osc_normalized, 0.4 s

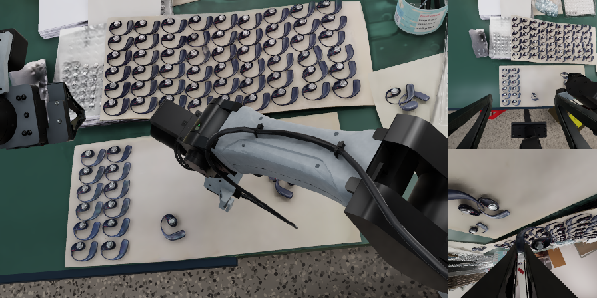R 315 39 85, 51 -21 -84, 53 84 12, 14. L 271 292 311, 47 -2 -88, -1 -100 2, 98. Camera 7 -22 732, 41 16 -90, -4 -98 -20

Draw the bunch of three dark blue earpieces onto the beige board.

[-0.039, 0.224, -0.051, 0.188, 0.152, -0.167, 0.80, 0.000, 0.000, 0.000, 0.000, 0.000, 0.000, -1.00]
